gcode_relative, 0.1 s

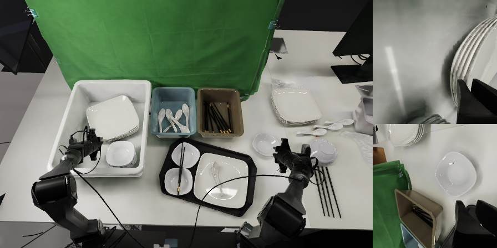R 341 -446 148, 65 2 -76, -76 -3 -65, 24. L 401 366 74, 68 -3 -74, 74 2 68, 15. Camera -115 -37 1039, 55 -1 -84, 3 -100 3

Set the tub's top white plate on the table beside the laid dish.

T1 G91 G1 X0.0 Y0.0 Z0.0 A0.0 B0.0 C0.0 S25.6
T2 G91 G1 X0.0 Y0.0 Z0.0 A0.0 B0.0 C0.0 S14.1
